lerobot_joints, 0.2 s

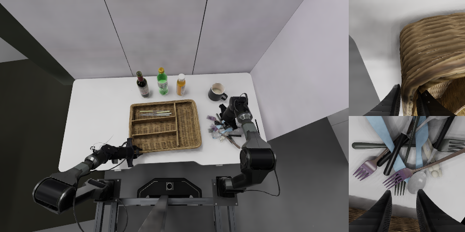R joints -1 101 -71 -1 68 67, 317 -320 128, -5 1 -100, -93 -37 4, 26. L joints -21 81 -19 -68 28 -52, 175 140 68, 15 -52 -84, 99 7 13, 17. Camera 29 -39 1012, 35 -1 -94, -2 -100 1
{"right_j1.pos": -0.8, "right_j2.pos": 101.4, "right_j3.pos": -70.6, "right_j4.pos": -1.1, "right_j5.pos": 67.7, "right_j6.pos": 67.0, "right_grip.pos": 26, "left_j1.pos": -21.5, "left_j2.pos": 80.6, "left_j3.pos": -19.5, "left_j4.pos": -67.7, "left_j5.pos": 28.1, "left_j6.pos": -51.6, "left_grip.pos": 17}

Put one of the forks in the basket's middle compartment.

{"right_j1.pos": -1.3, "right_j2.pos": 100.0, "right_j3.pos": -68.7, "right_j4.pos": -1.7, "right_j5.pos": 66.3, "right_j6.pos": 53.9, "right_grip.pos": 27, "left_j1.pos": -21.5, "left_j2.pos": 80.6, "left_j3.pos": -19.5, "left_j4.pos": -67.7, "left_j5.pos": 28.1, "left_j6.pos": -51.6, "left_grip.pos": 8}
